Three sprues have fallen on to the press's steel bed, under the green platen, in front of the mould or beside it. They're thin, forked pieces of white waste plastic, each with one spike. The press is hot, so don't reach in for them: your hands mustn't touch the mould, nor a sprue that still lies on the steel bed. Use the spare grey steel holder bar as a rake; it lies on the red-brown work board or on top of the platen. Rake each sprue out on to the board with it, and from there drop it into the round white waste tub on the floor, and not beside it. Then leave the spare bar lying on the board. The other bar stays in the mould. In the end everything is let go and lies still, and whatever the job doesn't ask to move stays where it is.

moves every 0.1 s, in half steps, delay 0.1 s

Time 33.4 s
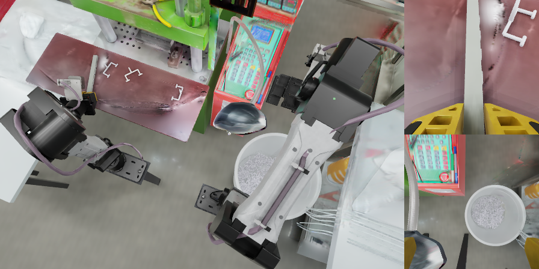C575 R557634309517589543594499466094 L397706345503561579600499498015

L495506497
L495504497
L495504497
L497504497
L495504497
L495504497
L495504497
L495504497
L497504499
L497502499
L497502499
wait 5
R521500487500510500500 L497502499500498500520
R544500473500520500500 L497502499501498502520
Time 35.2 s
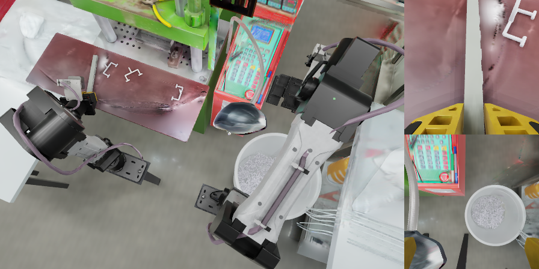C575 R557634309517589543594499465094 L396706345502562579600499499018

R567500454500532500500 L500500500501500502515
R576500443500538500500 L507496502
R581500428500544500500 L508490504
R582500419500546500500 L507484502
R580500405500550500500 L507464502499504498500
